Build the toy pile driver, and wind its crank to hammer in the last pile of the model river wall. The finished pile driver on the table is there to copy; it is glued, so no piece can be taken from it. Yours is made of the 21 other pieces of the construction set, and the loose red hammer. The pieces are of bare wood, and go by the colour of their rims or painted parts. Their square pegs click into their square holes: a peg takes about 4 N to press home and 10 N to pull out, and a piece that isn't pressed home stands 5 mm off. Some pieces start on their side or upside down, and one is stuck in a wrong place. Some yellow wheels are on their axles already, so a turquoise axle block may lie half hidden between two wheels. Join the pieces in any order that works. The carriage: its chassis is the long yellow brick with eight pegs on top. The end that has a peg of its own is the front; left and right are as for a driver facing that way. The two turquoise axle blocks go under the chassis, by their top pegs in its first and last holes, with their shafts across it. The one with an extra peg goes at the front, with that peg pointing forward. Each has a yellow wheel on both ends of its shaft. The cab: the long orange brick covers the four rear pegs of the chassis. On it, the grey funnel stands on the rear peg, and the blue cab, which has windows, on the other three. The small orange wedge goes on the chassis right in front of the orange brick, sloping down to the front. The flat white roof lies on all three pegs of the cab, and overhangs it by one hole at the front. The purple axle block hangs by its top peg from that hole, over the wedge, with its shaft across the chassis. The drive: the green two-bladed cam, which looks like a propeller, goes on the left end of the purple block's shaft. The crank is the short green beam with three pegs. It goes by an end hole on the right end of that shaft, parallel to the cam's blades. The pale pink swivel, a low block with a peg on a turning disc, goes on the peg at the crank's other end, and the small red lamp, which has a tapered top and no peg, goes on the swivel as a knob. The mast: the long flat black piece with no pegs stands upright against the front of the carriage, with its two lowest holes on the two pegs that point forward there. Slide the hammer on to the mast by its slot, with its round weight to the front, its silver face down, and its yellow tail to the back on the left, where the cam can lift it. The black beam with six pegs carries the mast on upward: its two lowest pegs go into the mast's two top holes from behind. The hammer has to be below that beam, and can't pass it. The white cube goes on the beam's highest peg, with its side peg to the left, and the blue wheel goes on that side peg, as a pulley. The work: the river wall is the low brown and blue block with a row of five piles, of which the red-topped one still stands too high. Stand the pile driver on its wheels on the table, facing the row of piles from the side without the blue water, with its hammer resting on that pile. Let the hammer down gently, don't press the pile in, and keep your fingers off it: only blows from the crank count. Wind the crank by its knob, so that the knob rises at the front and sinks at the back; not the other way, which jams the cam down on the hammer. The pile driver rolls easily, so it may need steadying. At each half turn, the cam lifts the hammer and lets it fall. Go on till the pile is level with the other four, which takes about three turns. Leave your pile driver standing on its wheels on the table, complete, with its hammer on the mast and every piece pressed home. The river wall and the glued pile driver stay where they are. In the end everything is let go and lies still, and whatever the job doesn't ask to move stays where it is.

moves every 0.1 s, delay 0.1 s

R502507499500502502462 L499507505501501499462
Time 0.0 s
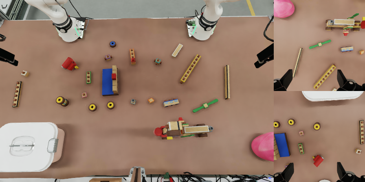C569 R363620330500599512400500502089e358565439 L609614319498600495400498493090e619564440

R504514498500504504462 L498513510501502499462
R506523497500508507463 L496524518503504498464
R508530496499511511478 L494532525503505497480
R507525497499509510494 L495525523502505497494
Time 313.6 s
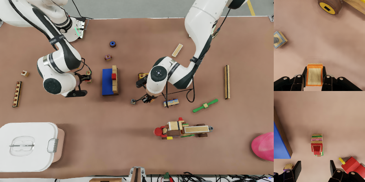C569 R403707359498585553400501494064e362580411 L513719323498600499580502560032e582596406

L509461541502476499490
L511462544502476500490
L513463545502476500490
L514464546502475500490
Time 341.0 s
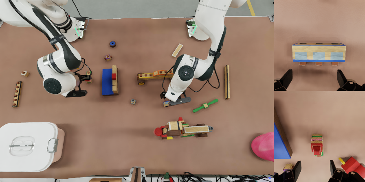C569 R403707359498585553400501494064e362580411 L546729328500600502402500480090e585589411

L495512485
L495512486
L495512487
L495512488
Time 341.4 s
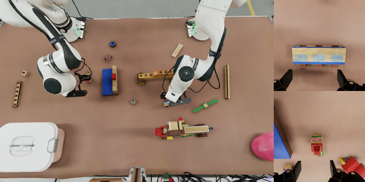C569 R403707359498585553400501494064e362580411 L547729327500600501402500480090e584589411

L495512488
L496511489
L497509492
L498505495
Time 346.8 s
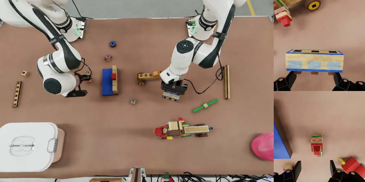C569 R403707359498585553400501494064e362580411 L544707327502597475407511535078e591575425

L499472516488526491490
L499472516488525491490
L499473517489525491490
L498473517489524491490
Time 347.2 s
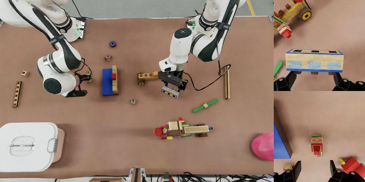C569 R403707359498585553400501494064e362580411 L544698330504592462423527558078e596570432

L497474518489523490490
L496475518488523490490
L496476518489522489490
L496476518489521489490
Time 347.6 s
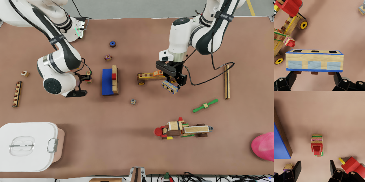C569 R403707359498585553400501494064e362580411 L543692334504587451443542570078e601567437

L497477518489521487490
L498476517488520487490
L498477517488520486490
L497478517488520486490
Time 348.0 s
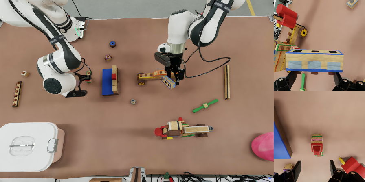C569 R403707359498585553400501494064e362580411 L542686337504581441466557575078e605565441

L497479518488519485490
L496479518488519484490
L496480518488519483490
L495480517487520482490
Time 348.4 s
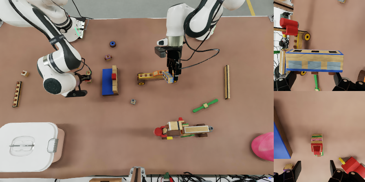C569 R403707359498585553400501494064e362580411 L542682342505573432490568573078e609564445

L496481516487520482490
L496481516487519481490
L496482516487518481490
L495483516487518480490
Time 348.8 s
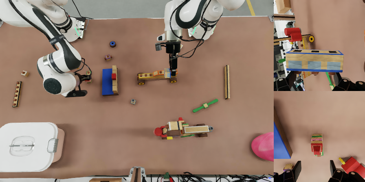C569 R403707359498585553400501494064e362580411 L542679345506564424517575564078e611563448

L494484516487518480490
L494485515487517479490
L493486515487517479490
L493487514487516479490
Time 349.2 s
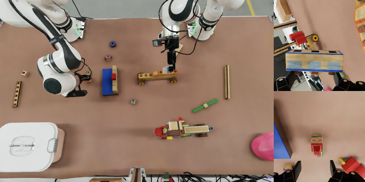C569 R403707359498585553400501494064e362580411 L541677349507555417539575554078e612562450

L493489514487516479490
L492490514487515478490
L492492513487514478490
L491494513486514477490
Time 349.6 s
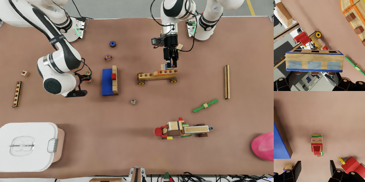C569 R403707359498585553400501494064e362580411 L541675353508544411562568539078e611562451

L489497511486513477490
L488501511487513476490
L486506509487512476490
L485509508487511476490
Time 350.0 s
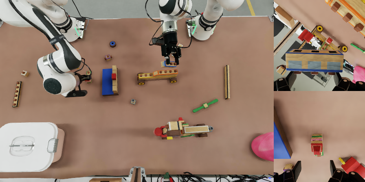C569 R403707359498585553400501494064e362580411 L542673356508531405580555525078e608563452

L484512507487510475490
L484514507487509475490
L483516507487509475490
L482518506487508475490
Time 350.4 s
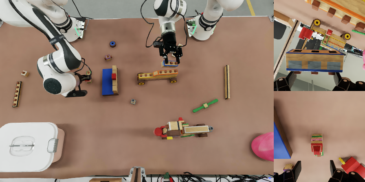C569 R403707359498585553400501494064e362580411 L542675359509518402593535515078e600565451

L481519504488507476490
L480520502489507477490
L479519500491506481490
L480518499492505484490
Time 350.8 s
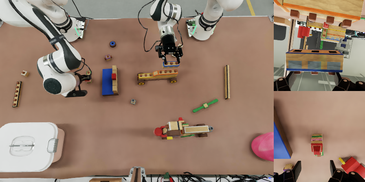C569 R403707359498585553400501494064e362580411 L543679361509503400599510510078e587569449

L480517499494505490490
L481516499496505494490
L482516499498505498490
L482515500499505499490
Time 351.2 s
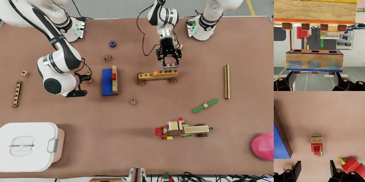C569 R403707359498585553400501494064e362580411 L542682361509499400600502509078e580573447

L483514500499505500490
L484511500499505501490
L484509500499505501490
L484508500499505501490
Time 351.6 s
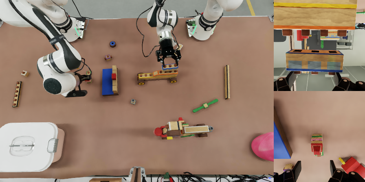C569 R403707359498585553400501494064e362580411 L542684361509499400600500509078e578574447

L484507500499505502490
L485507501499505502490
L485507501499505502490
L488507500499504501490
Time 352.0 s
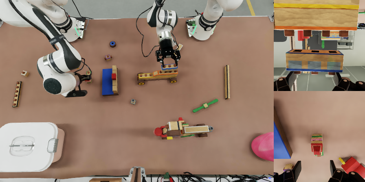C569 R403707359498585553400501494064e362580411 L540685361508498400600500508078e577575447

L492506500
L496504499
L499501499
hold
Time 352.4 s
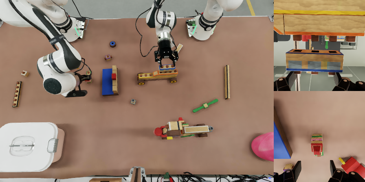C569 R403707359498585553400501494064e362580411 L537687361505498400600501505078e575576446

L502497499
L502497499
L502498500
L501498500
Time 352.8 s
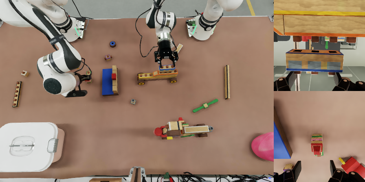C569 R403707359498585553400501494064e362580411 L538687361505497400600501505078e575577446

L500498501
L500497501
L500497501
L501497501
L501497500
L501501500501500501490
L501504499502501501490
L501507499
L501510499
L502511500
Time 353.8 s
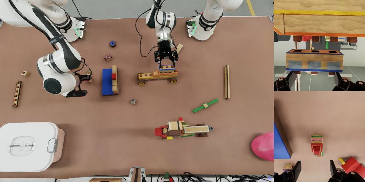C569 R404707359498585553400501494064e362580411 L537687360505498400600501505078e575577446

L501511501
L501511501
L501511501
L501511501
L501511501
L502511501
L502511500
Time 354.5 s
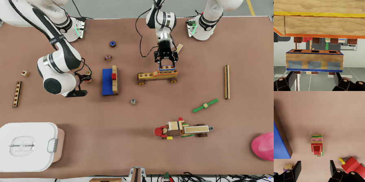C569 R404707359498585553400501494064e362580411 L537688360504499400600502504078e575577445

L501509500
L501507500
L500504500
hold
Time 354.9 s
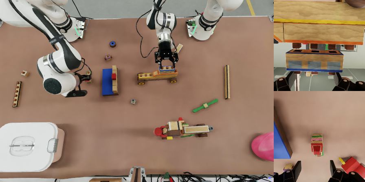C569 R404707359498585553400501494064e362580411 L538691361504500400600502504078e574578445

L498499499
L497498499
L498499499
L498500499
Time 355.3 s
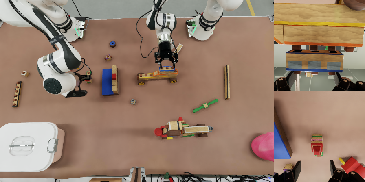C569 R404707359498585553400501494064e362580411 L538691361504500400600502504078e573578445

hold
L500502500
L500503500
L500503500
L500503500
L500503500
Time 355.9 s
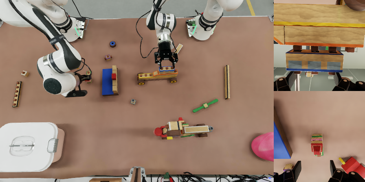C569 R404707359498585553400501494064e362580411 L538691361504500400600502504078e573578445

L500503500
L500503500
L500503500
L500503500
L500503500
L500503500
L500503500
L500503500
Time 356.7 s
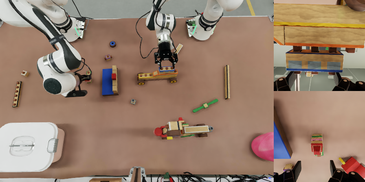C569 R404707359498585553400501494064e362580411 L538691360504499400600502504078e572579445

L501503501
L501502501
L501502501
L501502501
L501502501
L501502501
L501501501
L501502501
L501503501
L502509503502500499490
L504514504503500498490
L505520505504500497490
L507525507504500497490
L508531508505500496490
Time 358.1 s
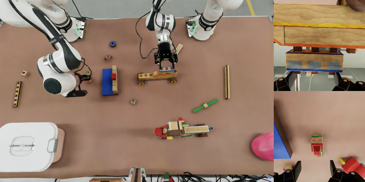C569 R404707359498585553400501494064e362580411 L538691360504498400600502504078e571579444

L509536509505500495490
L508529507504500496490
L507529507505500497490
L502515503504499500490
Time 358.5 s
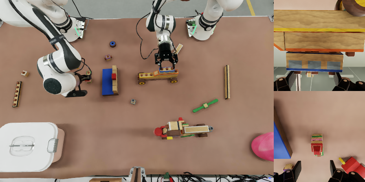C569 R404707359498585553400501494064e362580411 L538693361504498400600500504078e570580444

L498500499502499502490
L498500499502499502490
L498500499502499502490
L498500499
hold
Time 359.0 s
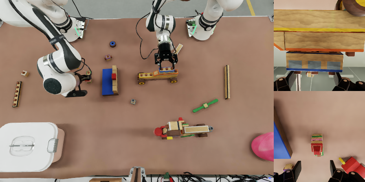C569 R404707359498585553400501494064e362580411 L537693361504498400600500504078e570580444

hold
L502502500
L503502500
L503502500
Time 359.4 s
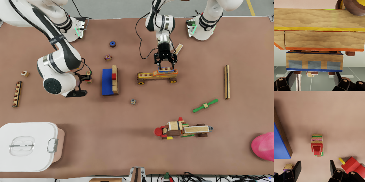C569 R404707359498585553400501494064e362580411 L537693361504498400600501504078e570581444

L503502500
L503502500
L503502500
L503502500
L503502500
L504506500503499500490
L505510501503499500490
L507515501504499499490
L509521502505499498490
L510526503506500497490
L511532503506500496490
L512533504507500496490
L512536505507500496490
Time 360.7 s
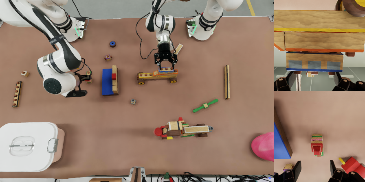C569 R404707359498585553400501494064e362580411 L537693361504498400600500504078e570581444

L512536509507500496490
L512536512507500496490
L509525508506500498490
L505514503504499500490
L502507501504499501490
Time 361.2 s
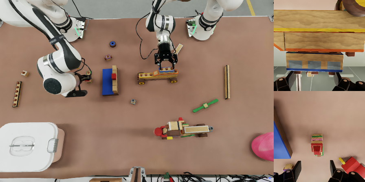C569 R404707359498585553400501494064e362580411 L538693361504498400600500504078e570581444

L500500499503499502490
L500500499503499502490
L500500499503499502490
L501500500502499502490
hold
L503501500
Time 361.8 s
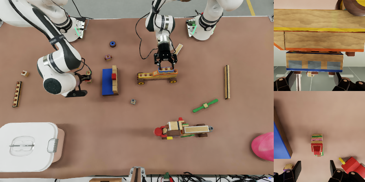C569 R404707359498585553400501494064e362580411 L537693361504497400600501504078e570581444

L503502500503499501490
L503502500503499501490
L503502500503499501490
L503502500503499501490
L503502500503499501490
L503502500503499501490
L503502500503499501490
L503502500503499501490
L502500500501500501490
L501498501500500500490
L501498501500500500514
L501498501501500500513
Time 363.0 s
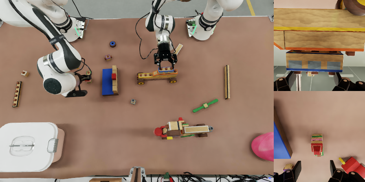C569 R404707359498585553400501494064e362580411 L537693361504497400600501504078e570581444

L501499501501500500513
L501497500500500500507
L501495500
L501495500
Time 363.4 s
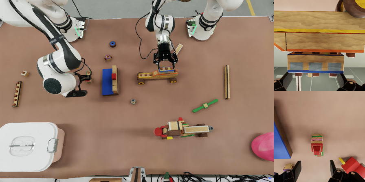C569 R404707359498585553400501494064e362580411 L537693361503498400600500503090e570581444

L501495500
L501495500
L501495500
L501495500
L501495500
L501495500
L501495500
L501495500
L501495500
L501496500
L500496500
L500496500
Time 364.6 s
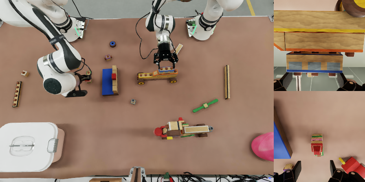C569 R404707359498585553400501494064e362580411 L537693361504498400600500504090e570581444

L499497500
hold
hold
hold
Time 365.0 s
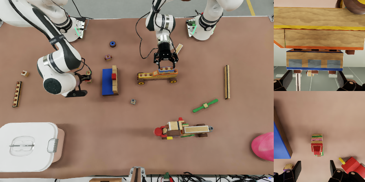C569 R404707359498585553400501494064e362580411 L537692361504498400600501504090e571580444

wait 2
L500498502
L500494504
L500491506
L500488507
L501486509
L501484510501499501500
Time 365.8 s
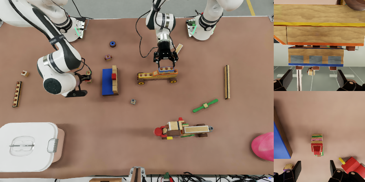C569 R404707359498585553400501494064e362580411 L537690362503498400600500503090e572579445

L502487508504499504500
L504491507506498506500
L505495505510497509500
L506496503512497511500
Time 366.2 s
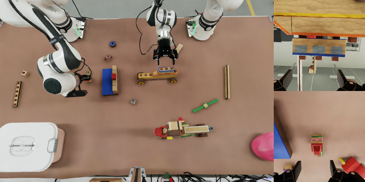C569 R404707359498585553400501494064e362580411 L536686364501501400600504501090e578574446

L506496502514496513500
L507495502515496514500
L507494502516495515500
L507493503517495517500
